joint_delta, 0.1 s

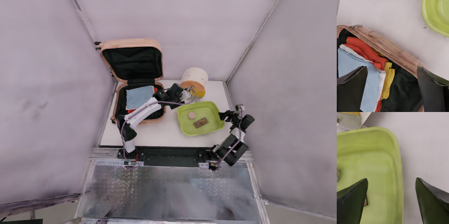R joints -43 70 28 14 -57 -10, 304 -405 132, 93 27 -25, 21 -95 -22, 64. L joints -51 104 110 -55 -16 25, 333 -2 259, 62 -30 -72, -77 -43 -47, 66. Camera -165 19 969, 49 1 -87, 2 -100 0

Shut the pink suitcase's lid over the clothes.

R500500500500500500501 L539443490491470562499
